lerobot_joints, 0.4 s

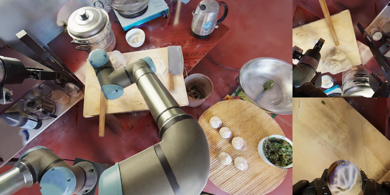R joints 128 -54 80 -119 -88 -19, 480 241 74, 0 6 -100, -84 55 3, 58. L joints 73 -127 113 -103 -82 -14, 370 370 410, 47 1 -88, 0 100 2, 87. Camera 181 -90 852, 34 19 -92, 22 -97 -12
{"right_j1.pos": 127.5, "right_j2.pos": -54.0, "right_j3.pos": 79.7, "right_j4.pos": -118.8, "right_j5.pos": -87.8, "right_j6.pos": -18.7, "right_grip.pos": 66, "left_j1.pos": 72.8, "left_j2.pos": -126.8, "left_j3.pos": 112.7, "left_j4.pos": -103.0, "left_j5.pos": -81.7, "left_j6.pos": -14.3, "left_grip.pos": 100}

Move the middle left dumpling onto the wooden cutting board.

{"right_j1.pos": 127.5, "right_j2.pos": -52.5, "right_j3.pos": 81.0, "right_j4.pos": -121.4, "right_j5.pos": -87.8, "right_j6.pos": -18.7, "right_grip.pos": 66, "left_j1.pos": 72.8, "left_j2.pos": -126.8, "left_j3.pos": 112.7, "left_j4.pos": -103.0, "left_j5.pos": -81.7, "left_j6.pos": -14.3, "left_grip.pos": 100}
